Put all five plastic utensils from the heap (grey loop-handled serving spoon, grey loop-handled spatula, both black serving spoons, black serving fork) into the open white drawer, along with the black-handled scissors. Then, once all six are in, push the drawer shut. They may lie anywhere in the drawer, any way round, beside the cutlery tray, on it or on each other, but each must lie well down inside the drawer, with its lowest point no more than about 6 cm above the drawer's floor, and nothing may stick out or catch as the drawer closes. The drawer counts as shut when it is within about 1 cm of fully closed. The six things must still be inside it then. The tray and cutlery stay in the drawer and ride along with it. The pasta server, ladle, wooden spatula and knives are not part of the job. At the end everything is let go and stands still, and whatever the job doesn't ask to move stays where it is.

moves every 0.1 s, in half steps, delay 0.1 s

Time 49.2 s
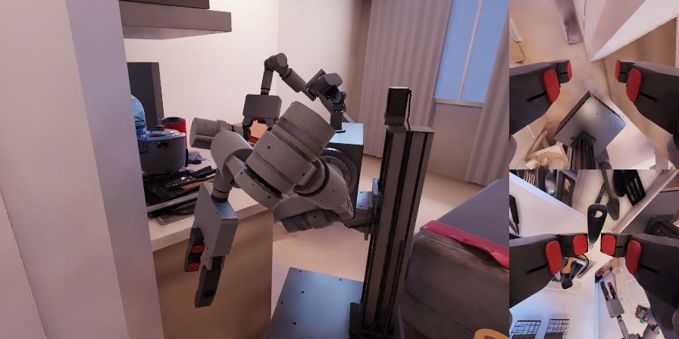C520 R500610607482589459592500460003e578547664 L458652427473596507465483592106e503543353 E487540

R572522597478508511498
R577524601478508511498
R577526601478508511498
R569548587482506509498
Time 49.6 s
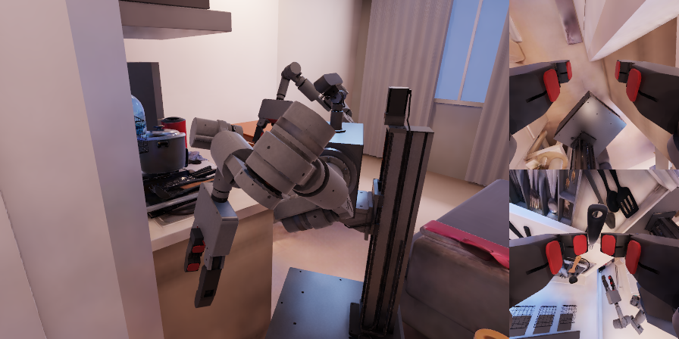C520 R517615630471579446589502454003e604564675 L458652427473596507465483592106e502543353 E487540

R560568576485506507498
R543594549490504503498
R527614526
R504606495496502500498
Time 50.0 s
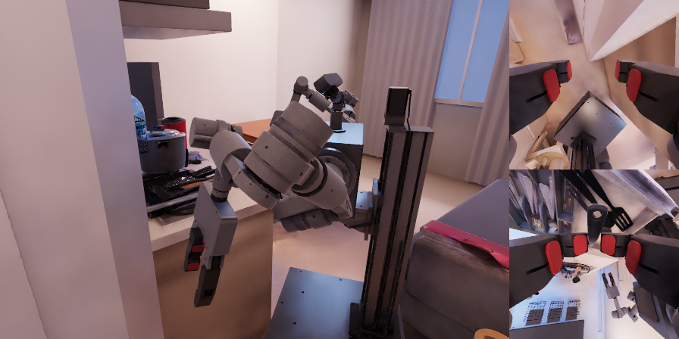C520 R528635642467574441588501452003e619575675 L457652428473596507465483592106e502543353 E487540

R482590471492502502498
R467574454491500505498
R457564444491500505498
R457558444490500504498
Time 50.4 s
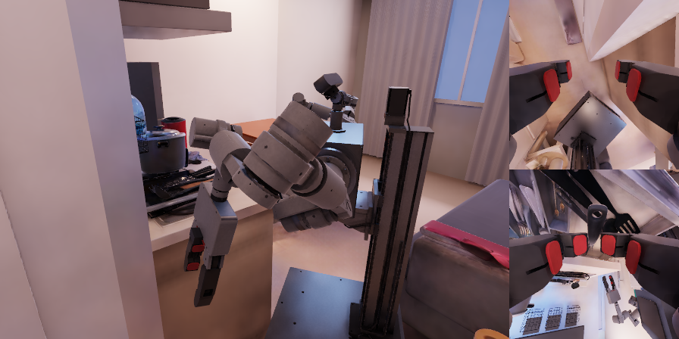C520 R523650635465570438587501451003e623578674 L457652428473596507465483592106e502543353 E487540

R458554446490500504498
R468540459493500504498
R478528471495500503498
R480526475495500503498
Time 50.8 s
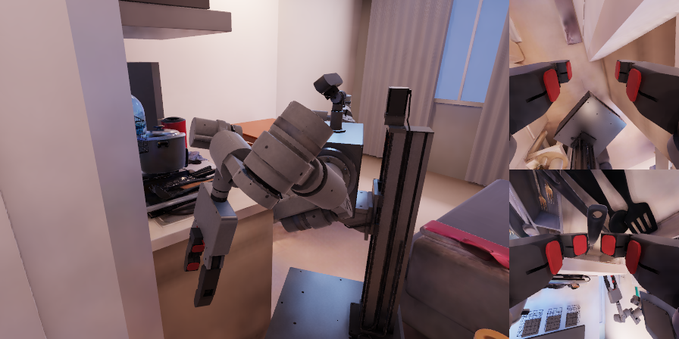C520 R515660625463565434587500452003e620577675 L458652427473596507465483592106e502543353 E487540

R482524474495500503498
R485520479495500503498
R487518482494500501498
R497506495497500499540
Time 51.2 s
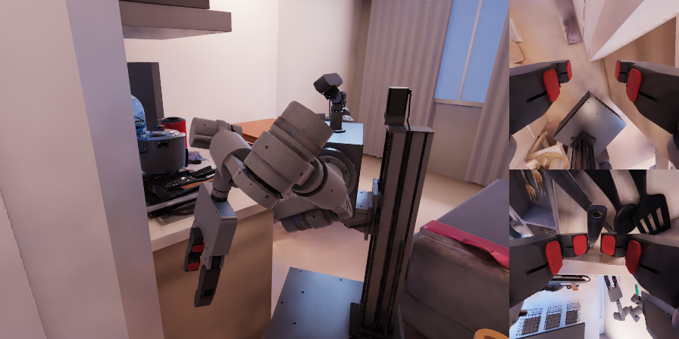C520 R511665619462561431588500452003e617577676 L458652427473596507465483592106e502543353 E487540

R506494506500500500540
R508492509500500500540
R508492509500500500540
R506490510500500500540
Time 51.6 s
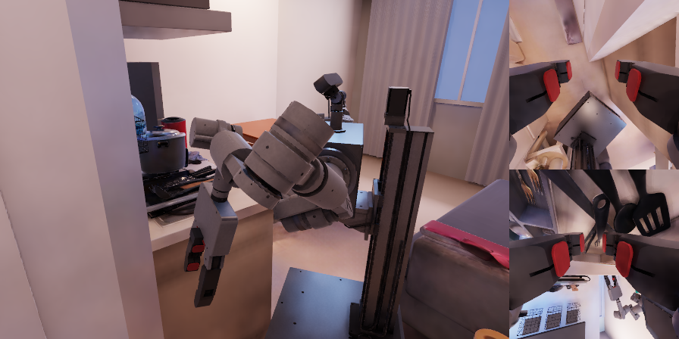C520 R512664620462561430588500452082e617577676 L458652427473596507465483592106e502543353 E487540

R506490510500500500525
R503496505500500500508
hold
hold
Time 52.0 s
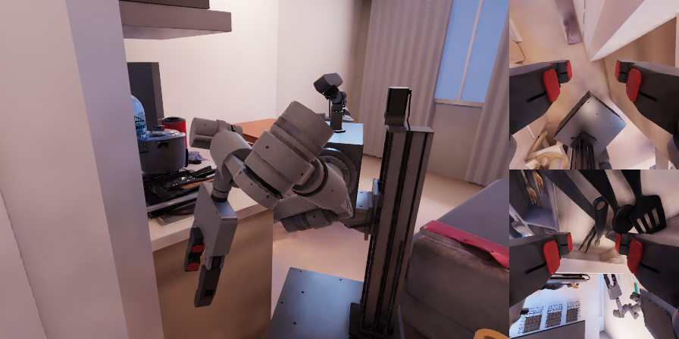C520 R513663621462561430588500452106e618578676 L458652427473596507465483592106e502543353 E487540

hold
R508492509
R515484517
R523460530
R533438543
R525412534
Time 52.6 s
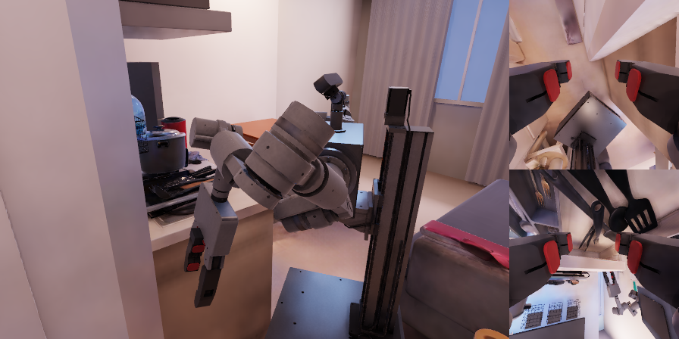C520 R517654627462561430588500452106e620578675 L458652427473596507465483592106e502543353 E487540

R517392520
R505384511500502500500
R491384508501506502500
R472408515503514501500
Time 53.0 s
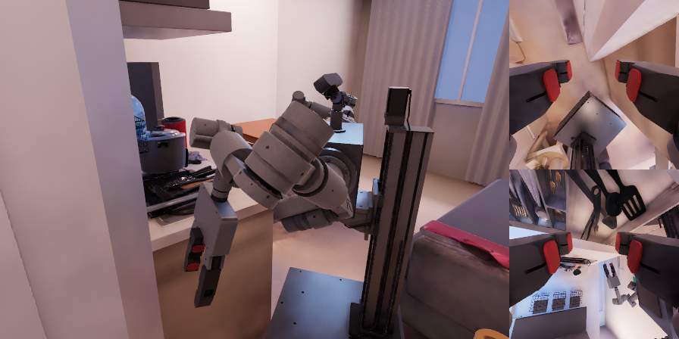C520 R519634631461561431587500450106e622577675 L458652427473596507465483592106e502543353 E487540

R456430524504522500500
R431460537509536499500
R412482548512544500500
R400492556511550503500
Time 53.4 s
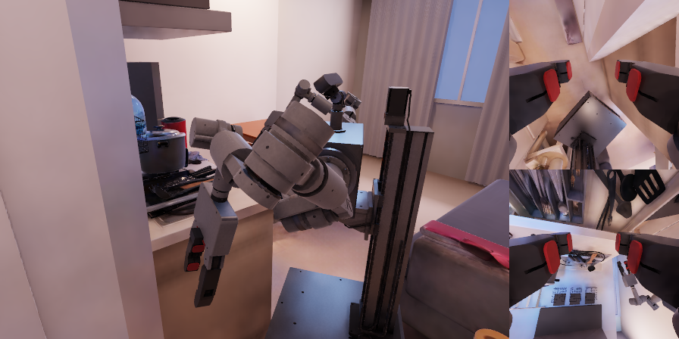C520 R505621638446565447572503431106e622577674 L458652427473596507465483592106e502543353 E487540

R394498557513554502500
R394498560513554502500
R394498560513554502500
R393498558512554500500
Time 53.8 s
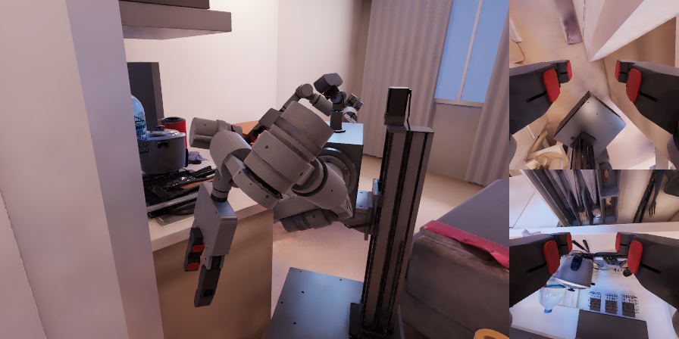C520 R483621651430568479537510408106e619574674 L457652428473596507465483592106e502543353 E487540

R391498560514554501500
R393498559514554501500
R392498554514552501500
R390498553514552501500
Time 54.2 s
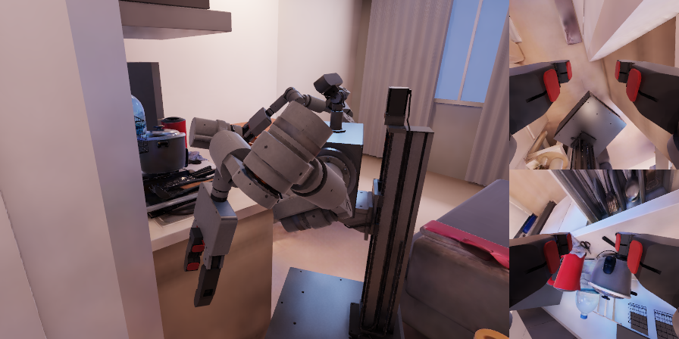C520 R462620662428568511502517401106e602564674 L457652428473596507465483592106e502543353 E487540

R391498555514554501500
R395498550513552499500
R400500547513548499500
R418502534511538498500
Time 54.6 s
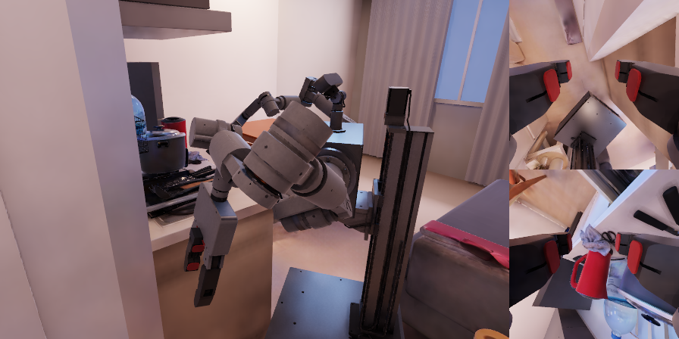C520 R437620676441566547459526413106e562554660 L457652428473596507465483592106e502543353 E487540

R434502526509532499500
R456502515506520499500
R475502508503512501500
R488502503
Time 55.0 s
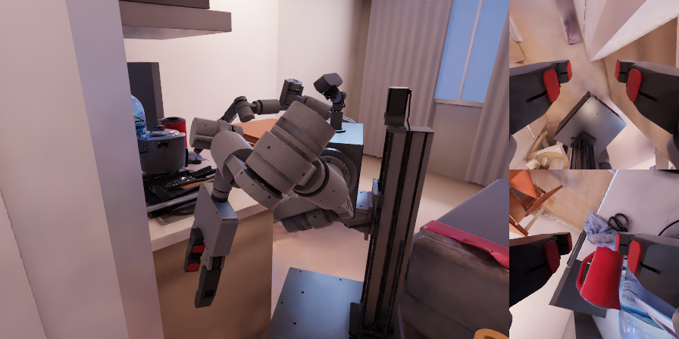C520 R426621679450564558447530421106e543555645 L458652427473596507465483592106e503543353 E487540

hold
hold
hold
R499514503
R499526505
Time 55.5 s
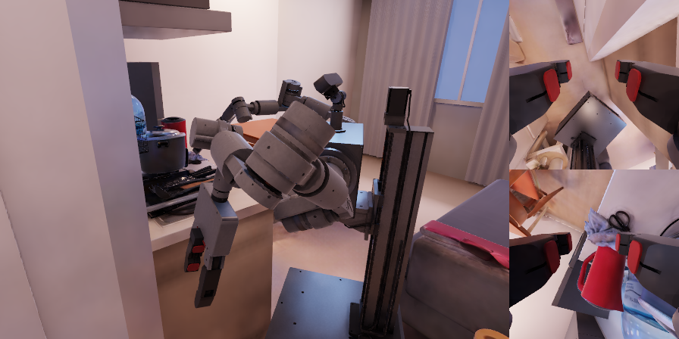C520 R425622680451564560445530422106e541557643 L458652427473596507465483592106e503543353 E487540

R498540508
R495550510501498497500
R496544509
R496534505
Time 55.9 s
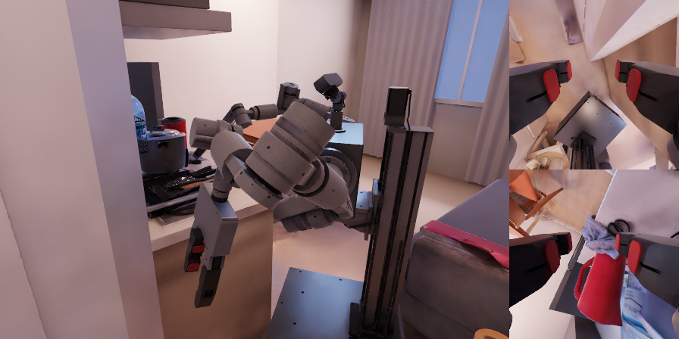C520 R425630681451564559446531422106e540560644 L458652427473596507465483592106e503543353 E487540

R499524505
R500516500
R500510500
R500508500
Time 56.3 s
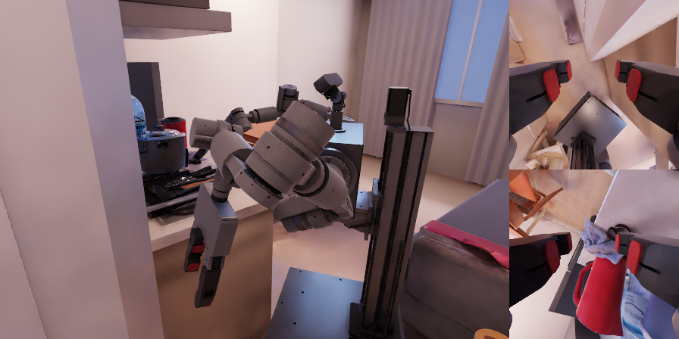C520 R424634682451564559445531422106e540562645 L458652427473596507465483592106e503543353 E487540

R502506499
R502506499
R500506500
R500506500
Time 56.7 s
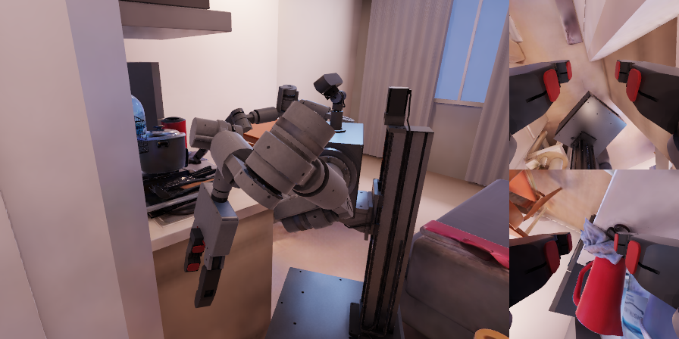C520 R424634682450563559445530422106e540563645 L458652427473596507465483592106e503543353 E487540

R504506495
R505506490
R506504487
R508504486
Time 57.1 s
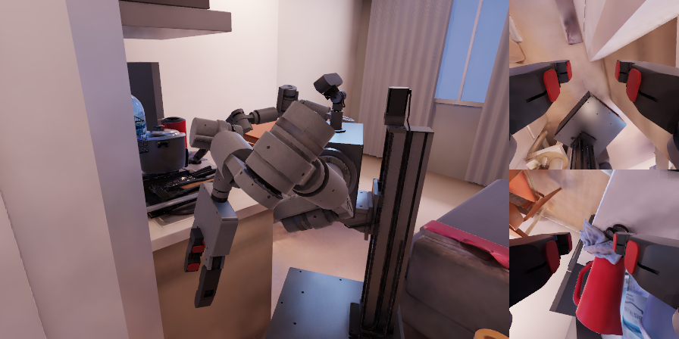C520 R424634681450563560444529422106e540563645 L458652427473596507465483592106e503543353 E487540

R510506485
R509504483
R507504484
R507504484
